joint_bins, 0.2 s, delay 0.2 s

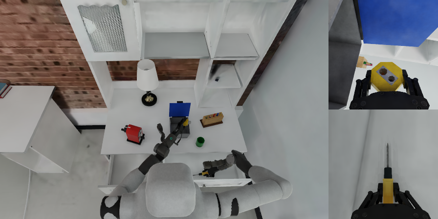R joints 58 73 -104 -89 22 -16 45, 257 -280 -119, -8 57 -82, 99 15 0, 20. L joints -20 6 45 -93 -116 -11 12, 525 -138 148, 78 -63 -4, 13 10 99, 54. Camera -96 25 1195, 57 -2 -82, -2 -100 1

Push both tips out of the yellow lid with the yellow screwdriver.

137 137 134 117 132 136 141 0 128 128 128 128 128 128 128 48
